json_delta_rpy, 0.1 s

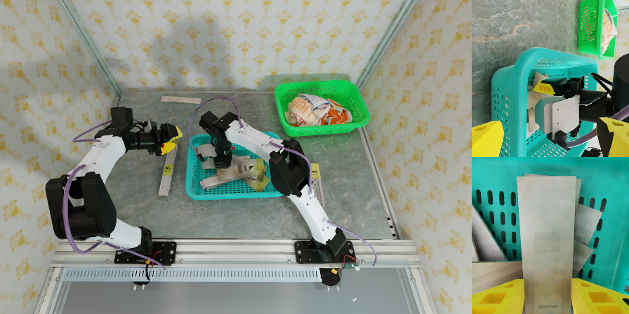R 332 58 40, -2 14 -99, 99 11 0, 34. L 353 213 165, 38 -76 -52, 10 -53 84, 66. Camera -112 3 855, 50 -1 -87, 0 -100 0

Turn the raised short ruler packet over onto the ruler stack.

{"right": {"position": {"x": -4.7, "y": -3.1, "z": 10.2}, "rotation": {"roll": 3.2, "pitch": -1.0, "yaw": 1.6}, "grip": 0.31}, "left": {"position": {"x": 0.0, "y": -12.6, "z": 9.4}, "rotation": {"roll": -3.7, "pitch": 0.4, "yaw": -0.8}, "grip": 0.70}}
